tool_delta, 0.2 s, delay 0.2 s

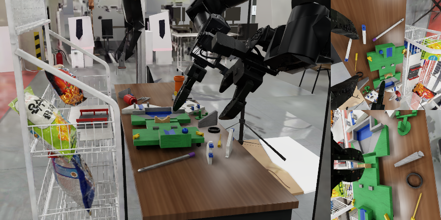R 36 346 1188, -48 87 -11, 7 -8 -99, 12. L 146 275 945, -42 77 49, 10 -49 86, 92. Camera 438, 0 29 96, 100 0 0

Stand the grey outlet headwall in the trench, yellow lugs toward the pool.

R505465486499507532570 L500500500500500500500
